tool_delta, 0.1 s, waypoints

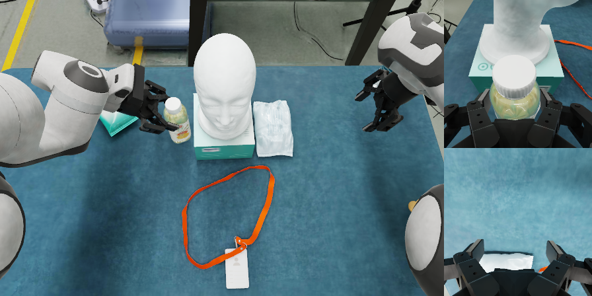R 363 717 415, -31 95 -2, 5 0 -100, 83. L -129 741 424, 75 66 4, 5 0 -100, 62. Camera 861, 0 91 40, 100 0 0

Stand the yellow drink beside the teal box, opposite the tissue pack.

R500500500500500500501 L498501501501499500461
